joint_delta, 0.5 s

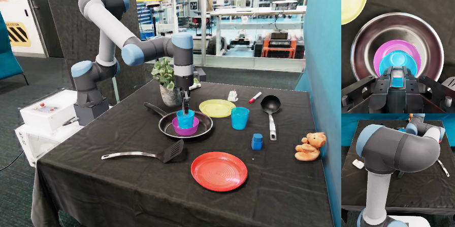R joints -201 -61 87 -117 -90 -51, 661 -114 112, 0 0 -100, 49 -87 0, 17. Camera 994 -908 552, -40 79 -47, 90 42 -7

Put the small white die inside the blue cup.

R499520522459500499486
